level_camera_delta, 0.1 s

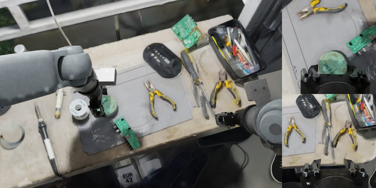R 251 837 277, -8 93 36, 98 0 22, 62. L -119 947 345, 17 99 0, -2 0 -100, 73. Camera 965, 0 93 38, 100 0 0

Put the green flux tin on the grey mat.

R500500500500500500499 L500500501500500500515
